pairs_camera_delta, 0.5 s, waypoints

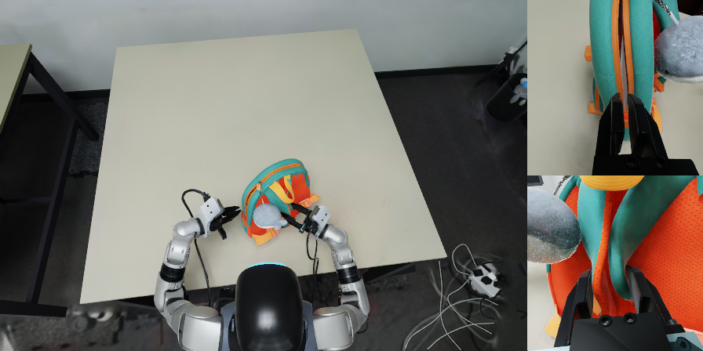R 72 104 911, -84 -49 25, 55 -74 39, 33. L -80 104 886, 79 -31 54, 55 73 -39, 7. Camera 1004, 0 -45 -89

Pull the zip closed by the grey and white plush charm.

R: position x=+0 y=+0 z=+0 rotation rx=-0.1 ry=+0.0 rz=-0.1 grip=-33 | L: position x=+16 y=+22 z=-27 rotation rx=+32.3 ry=-8.3 rz=+15.8 grip=+49
